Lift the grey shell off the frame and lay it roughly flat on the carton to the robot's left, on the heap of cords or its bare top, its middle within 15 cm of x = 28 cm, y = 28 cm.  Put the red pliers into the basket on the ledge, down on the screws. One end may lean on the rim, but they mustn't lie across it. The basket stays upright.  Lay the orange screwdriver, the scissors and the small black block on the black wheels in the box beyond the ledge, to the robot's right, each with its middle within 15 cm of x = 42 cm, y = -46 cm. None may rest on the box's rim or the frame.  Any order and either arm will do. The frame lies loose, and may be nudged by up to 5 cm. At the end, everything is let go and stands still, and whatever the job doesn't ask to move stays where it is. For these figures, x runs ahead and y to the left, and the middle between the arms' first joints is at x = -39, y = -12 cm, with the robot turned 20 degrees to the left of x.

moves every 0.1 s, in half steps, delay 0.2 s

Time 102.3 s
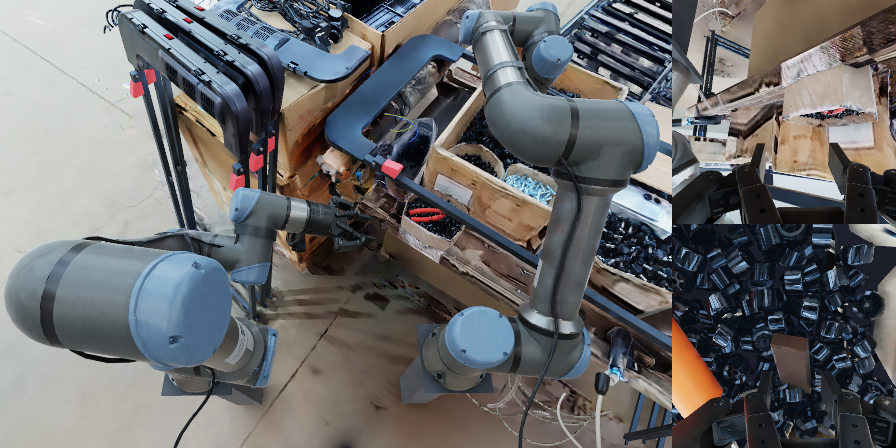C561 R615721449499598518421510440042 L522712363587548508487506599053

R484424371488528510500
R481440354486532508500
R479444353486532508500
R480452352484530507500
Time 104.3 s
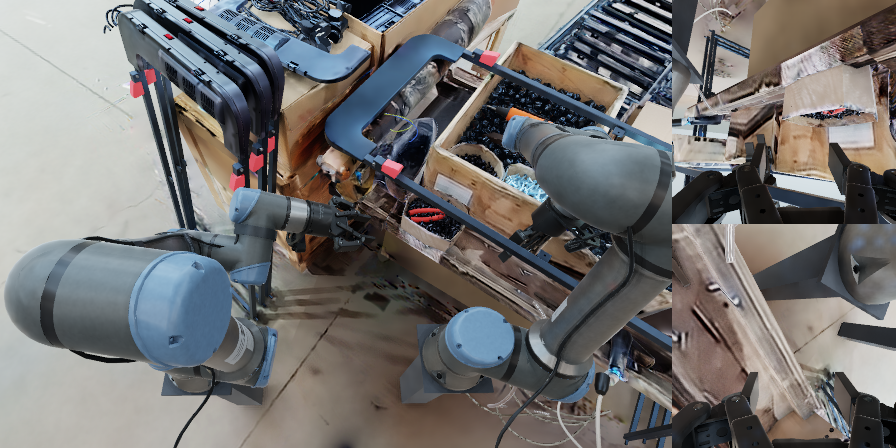C561 R605727351463590476421456458061 L522712363587548508487506599053

R499574504523476494500
R509570504522496490500
R518564499520508490500
R528548493514526490500
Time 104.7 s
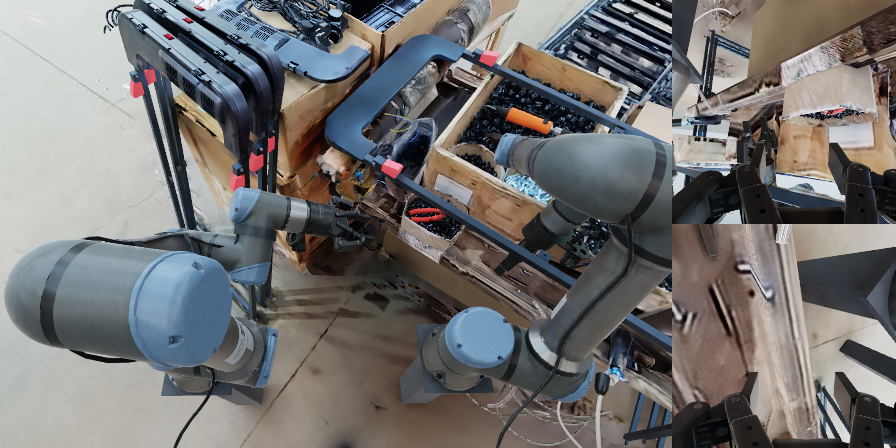C561 R605740351467593482432463437061 L522712363587548508487506599053

R529534487510532490500
R530520479504542491500
R531514475500544490500
R539508467496556489500
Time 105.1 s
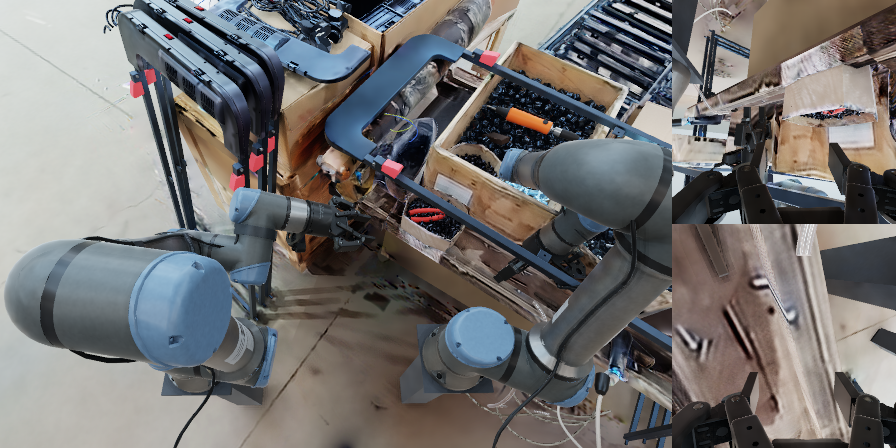C561 R609748349472596494421473445061 L522712363587548508487506599053

R546504460492564488500
R565502449490570488500
R576500445488570490500
R593506440488556488500
